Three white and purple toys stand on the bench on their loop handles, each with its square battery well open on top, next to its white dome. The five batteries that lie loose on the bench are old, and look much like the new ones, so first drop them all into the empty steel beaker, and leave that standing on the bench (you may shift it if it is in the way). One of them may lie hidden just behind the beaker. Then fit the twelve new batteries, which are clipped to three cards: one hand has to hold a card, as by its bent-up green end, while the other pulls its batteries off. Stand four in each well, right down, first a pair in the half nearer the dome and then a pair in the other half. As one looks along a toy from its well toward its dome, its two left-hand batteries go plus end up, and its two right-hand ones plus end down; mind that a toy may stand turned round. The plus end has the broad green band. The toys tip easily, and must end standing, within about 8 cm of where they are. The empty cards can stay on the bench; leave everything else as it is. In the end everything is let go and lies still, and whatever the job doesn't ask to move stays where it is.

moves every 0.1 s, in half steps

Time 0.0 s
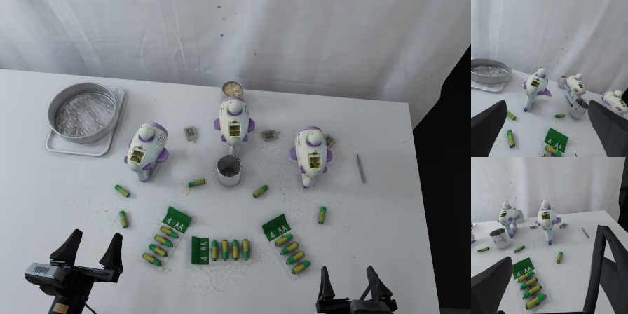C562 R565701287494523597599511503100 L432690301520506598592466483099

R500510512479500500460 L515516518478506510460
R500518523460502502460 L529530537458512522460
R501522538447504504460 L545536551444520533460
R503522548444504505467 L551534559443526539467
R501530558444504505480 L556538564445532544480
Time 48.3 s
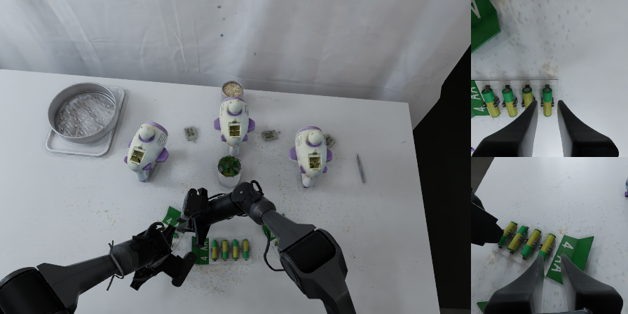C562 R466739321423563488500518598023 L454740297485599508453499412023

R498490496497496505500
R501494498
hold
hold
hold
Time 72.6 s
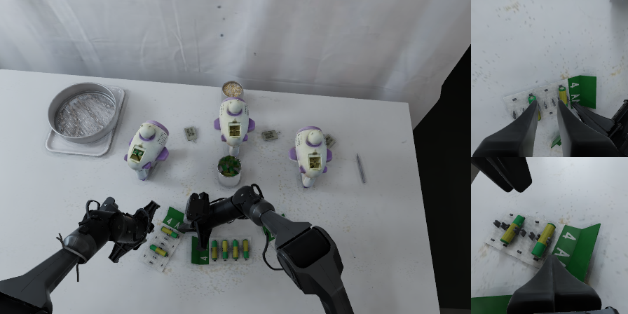C562 R467746320424564487499519598000 L448734312516597516557478579022

R501510498 L515558458438472499500
R501510498 L512562470452478500500
R502510497 L508554486472486500500
R501510498 L507542495487492499500
R501510498 L506522501
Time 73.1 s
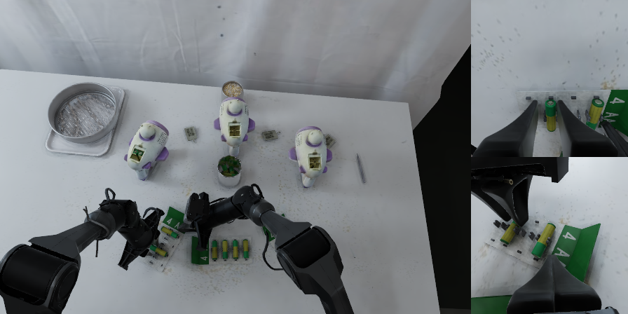C562 R467746320424564487499519598000 L450746306514599491547501588022

R501510498 L504508505
R502510497 L502502504
R502510497
R501510498
R501510498
R501510498
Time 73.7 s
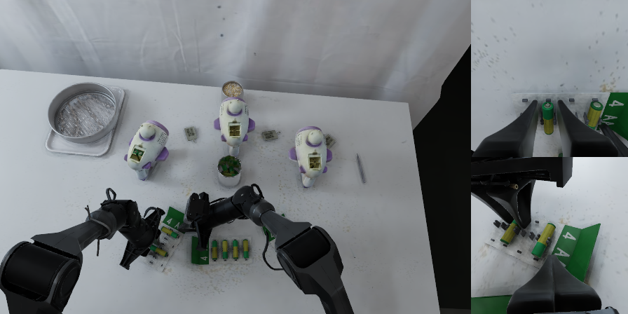C562 R467746320424564487499519598000 L450747307515599492546501589022

R501510498
R501510498
R502510497
R502510497
R501510498
R501510498
R501510498 L502500501500500500478
R501510498 L502498501502500501478
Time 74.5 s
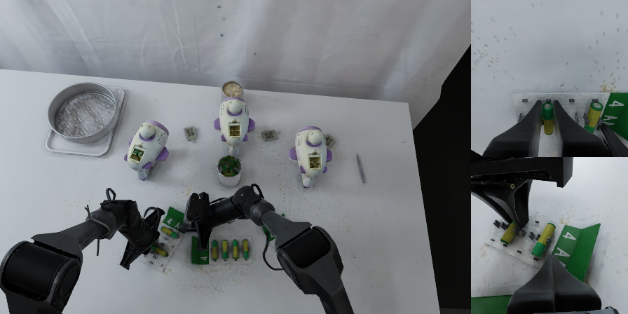C562 R467746320424564487499519598000 L450747307515599492546501589013

R501510498 L501498503502500501488
R501510498 L502498501500500500489
R501510498 L500498500500500500489
R501510498 L500478500
R501510498 L501456503
R501510498 L496434511520510498490
R501512498 L491420520539520497490
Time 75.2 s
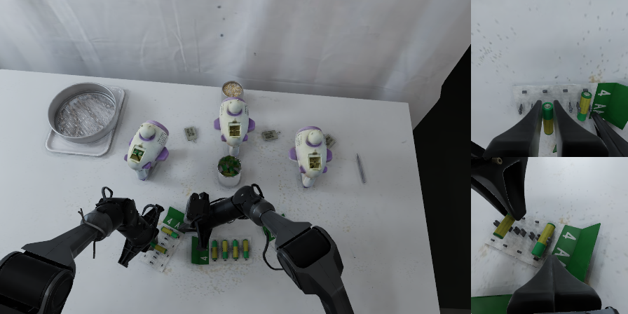C562 R467746320424564487499519598000 L450740308516599498548494588013

R499510497 L485424531553530500490
R499510497 L478438531558536503490
R499510497 L475446536562540508490
R499510497 L474448541564542513490
R501510498 L472450544565542519490
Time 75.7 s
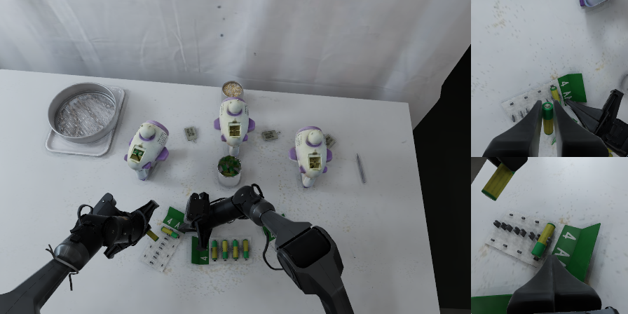C562 R467746320424564487499519598000 L447727316518593533568464564013

R501510498 L473450547563542522490
R499510497 L472450549563542527490
R499510497 L472450549563540531490
R499510497 L472448549563538536490
R499510497 L471446550561538539490
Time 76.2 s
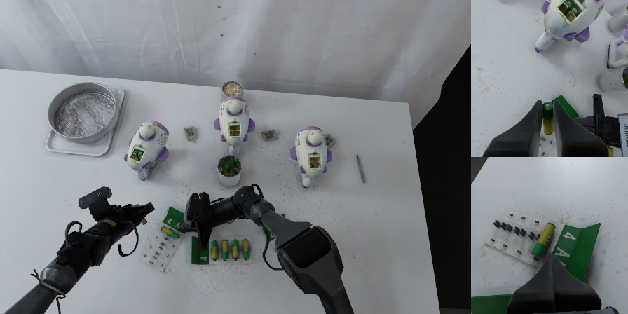C562 R467746320424564487499519598000 L442718326516575564588460524012

R499510497 L472442553559536543490
R499510497 L471440555558534547490
R499510497 L470434557557530549490
R499510497 L469430558556526551490
R499510497 L472436553549518544490
